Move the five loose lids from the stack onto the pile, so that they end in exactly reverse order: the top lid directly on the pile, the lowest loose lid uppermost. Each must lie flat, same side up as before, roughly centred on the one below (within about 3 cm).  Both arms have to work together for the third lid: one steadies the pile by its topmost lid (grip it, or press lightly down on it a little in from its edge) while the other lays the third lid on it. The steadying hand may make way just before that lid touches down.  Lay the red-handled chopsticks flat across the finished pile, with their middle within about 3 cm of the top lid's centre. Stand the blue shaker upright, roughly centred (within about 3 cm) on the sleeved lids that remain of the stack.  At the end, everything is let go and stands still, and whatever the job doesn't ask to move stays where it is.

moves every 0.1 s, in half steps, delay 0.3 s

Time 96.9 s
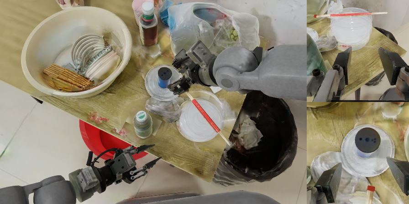C571 R518711344461588527559502581067e618596292 L504707288581541541547496412040e370630227

hold
hold
hold
hold
hold
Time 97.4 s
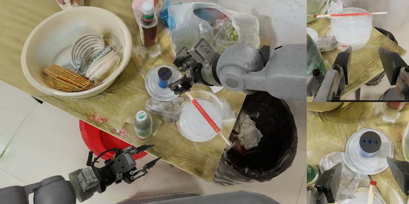C571 R518706343460587528559501581067e621594289 L504707288581541541547496412040e370630227

hold
hold
hold
hold
hold
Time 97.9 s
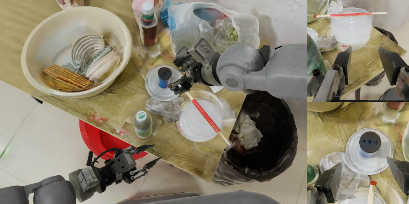C571 R518706343460587528559501581067e621593289 L504707288581541541547496412040e370630227

hold
hold
hold
hold
hold
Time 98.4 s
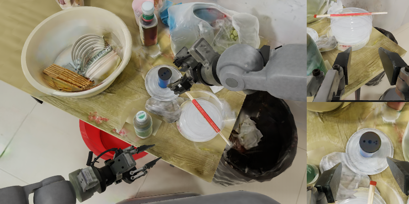C571 R518706343460587528559501581067e621593289 L504707288581541541547496412040e370630227

done
